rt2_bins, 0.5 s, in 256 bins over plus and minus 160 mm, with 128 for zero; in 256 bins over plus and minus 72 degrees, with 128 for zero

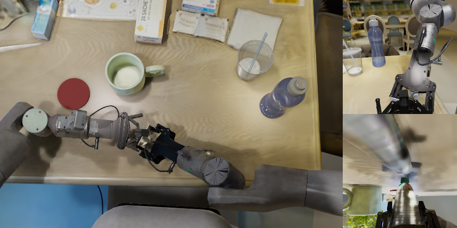R 274 63 62, 38 68 -62, -88 48 -1, 50. L 284 70 103, -6 -100 -5, -100 6 -1, 0. Camera 132 1 1109, 20 0 -98, 2 -100 0

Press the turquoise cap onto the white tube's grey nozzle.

0 126 129 128 128 128 128 219 128 133 143 128 128 128 255
